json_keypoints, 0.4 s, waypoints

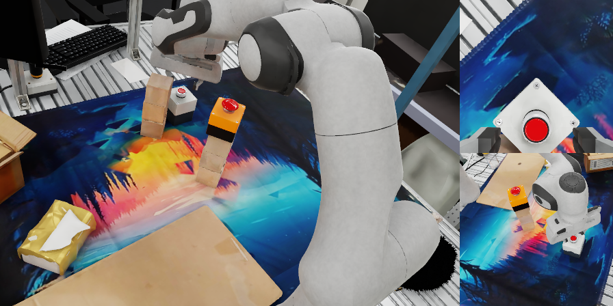R 696 -104 126, 0 0 -100, -65 -76 0, 59. Camera -73 446 789, 50 -54 -68, -55 -80 23
{"arm": {"points": [696.4, -104.6, 246.2, 722.2, -74.7, 126.2, 670.7, -134.2, 126.1]}}

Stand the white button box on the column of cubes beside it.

{"arm": {"points": [694.9, -103.3, 217.5, 719.8, -73.0, 97.4, 668.4, -132.7, 97.6]}}
